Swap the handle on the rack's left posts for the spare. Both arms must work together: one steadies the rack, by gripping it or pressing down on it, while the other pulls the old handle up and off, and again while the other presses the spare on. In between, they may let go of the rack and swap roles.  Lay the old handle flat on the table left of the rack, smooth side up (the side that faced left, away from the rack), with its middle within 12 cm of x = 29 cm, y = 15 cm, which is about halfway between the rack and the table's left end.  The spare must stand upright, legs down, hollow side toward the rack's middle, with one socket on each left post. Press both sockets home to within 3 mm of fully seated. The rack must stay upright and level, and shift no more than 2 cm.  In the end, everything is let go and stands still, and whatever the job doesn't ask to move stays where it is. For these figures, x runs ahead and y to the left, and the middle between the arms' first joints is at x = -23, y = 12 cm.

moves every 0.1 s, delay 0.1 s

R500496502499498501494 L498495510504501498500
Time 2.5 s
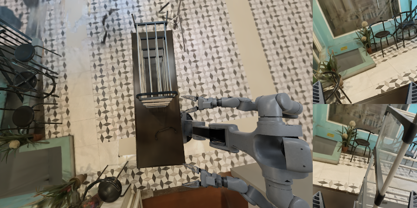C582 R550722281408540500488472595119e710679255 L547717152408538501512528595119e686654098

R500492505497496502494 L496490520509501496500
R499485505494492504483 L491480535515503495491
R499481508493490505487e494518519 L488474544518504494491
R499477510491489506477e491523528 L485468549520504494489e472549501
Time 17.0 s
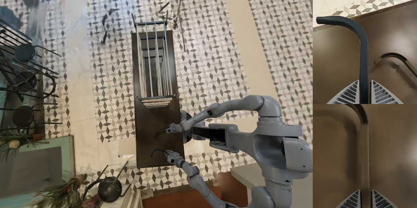C582 R532838223467594489464499593013e624718263 L522789170452586515528499596013e613682099

R514443522498487509490
R516442523496483511490
R518442525495482512490
R517443524495482513490
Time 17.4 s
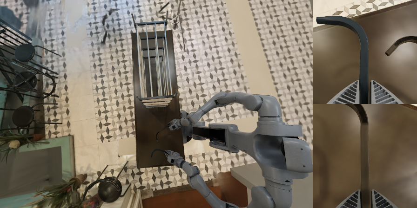C582 R531812232454586479447493585013e638718287 L522789170452586515528499596013e613682099

R515442523495482513490
R516442522495482512490
R516441522495481512490e531451561
R519443520495481512490e531446552
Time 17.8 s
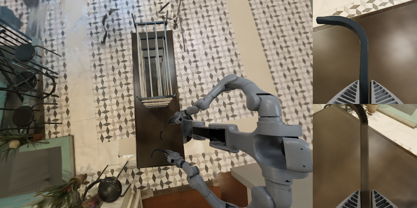C582 R531785243444573460430485570013e649705317 L522789170452586515528499596013e613682099

R520447520496481513490
R519448521497481513490
R521451516498481512490
R522454510499482512490e523478505
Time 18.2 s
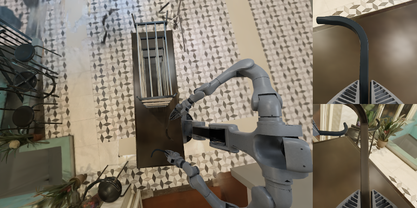C582 R531758252442557441419470551013e657685333 L522789170452586515528499596013e613682099

R520458505502483513490e522495496 L500511508
R514458503503484514490 L499522516
R510459497505484515490 L497535530
R507460494507485517490 L494543540
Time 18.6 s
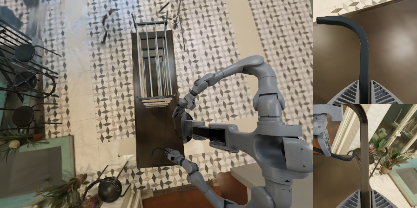C582 R536737255448547429418451528013e663679335 L523797174452587514528501596013e612687104

R507459493508486517490 L495549547
R507458492508486517490 L493549547501499501490e491538549
R507459491508485517490 L494549547e491534552
R506458492508485518490 L498552550
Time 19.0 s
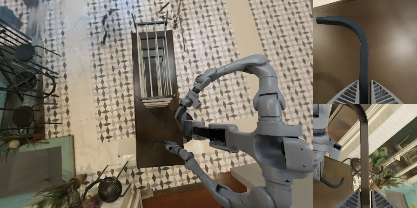C582 R539720252452542423429429506013e662678335 L522818189452587513528502596013e607701120

R503456493508485518490e487503502 L497548543
R503456493508485518490 L495542538
R501457495507487518490 L495534530
R502461494506488516490 L496527526
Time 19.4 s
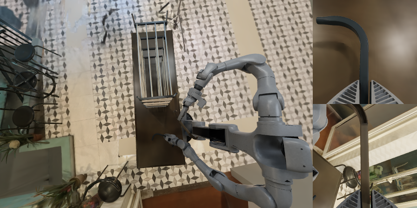C582 R541703249458539418451414485013e657678336 L522838204452587513528501596013e603709139

R502469495506490512490 L495518518
R501475496505492510490 L496511514
R500482497503494508490 L495504508
R500486499502496506490 L496499505
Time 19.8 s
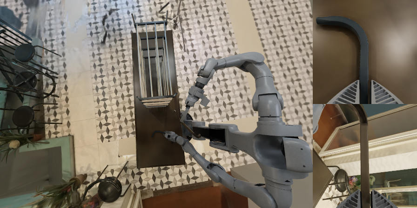C582 R542692247463538415468409473013e651676338 L522846209452587513527500596013e599710151

R499491499501498503490e495504499 L495497502
R499496499e497505498 L496498501
R499495499 L496498501
R500496499 L496498502
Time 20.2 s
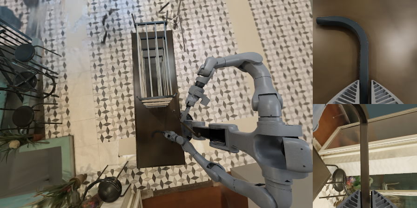C582 R542690247464538415472409471013e649677338 L522846210452587513527500596013e599710152

R500497499 L497498501
R500497499 L499499501
R500497499
R500497499
R500498499
R500498499
R500498499
R500498499
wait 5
L500501500
L500502500
L500502500
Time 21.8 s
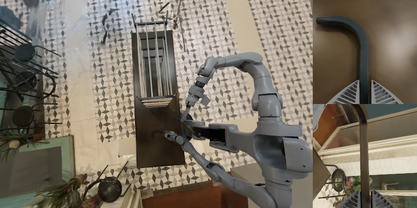C582 R542690247464538415473408471013e649677338 L521846210452586514528500596013e599710152

L500502500
hold
L499501500
L499501501
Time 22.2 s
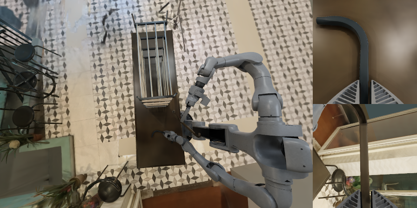C582 R542690247464538415473408471013e649677338 L521847210452587514527500596013e599710152

L500501501
L500501501
L500502500
L500502500
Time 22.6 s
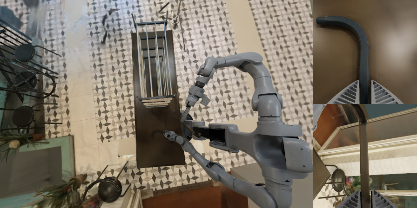C582 R542690247464538415473408471013e649677338 L521847210452586514527500596013e598709153

L500500500
hold
hold
L501502499
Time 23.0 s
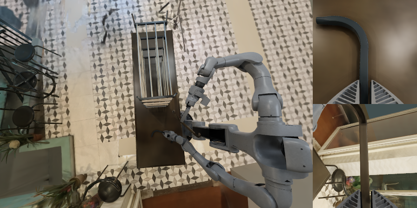C582 R542690247464538415472408471013e649677338 L521847211451586514528500596013e598709153

hold
hold
hold
hold
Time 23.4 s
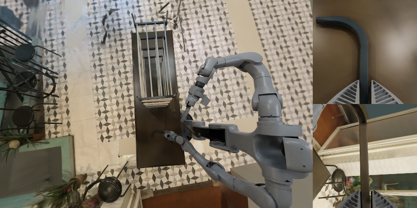C582 R542690247464538415472408471013e649677338 L521847210452586514527500596013e598709153

L500498500500500500514
L500497500500500500507
L507486496500500500514
L515476493500499500507
L523462489504501498513
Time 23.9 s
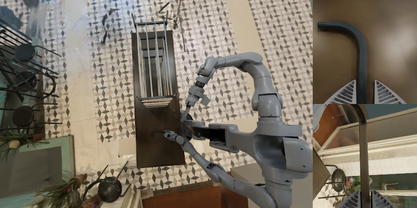C582 R542690247464538415472408471013e649677338 L521842211451586514528500596024e600709147

L529451487509502496510
L525447483515504495507
L522451484519506494500
L518451483521506493500e521469443
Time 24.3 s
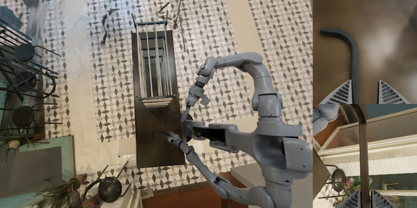C582 R542690247464538415472408471013e649677338 L530821210456584532531481593036e610705124

L518451484521506492500e519467452
L523454486521506492500
L521453486522506492500
L517451485522505493500
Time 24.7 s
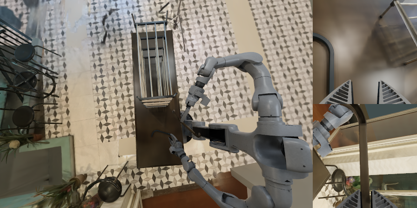C582 R542690247464538415472408471013e649677338 L537799207468571562536448578036e616692106

L513451485521505493500
L512450488521505492500
L511447490521504491500
L507441496520502490500
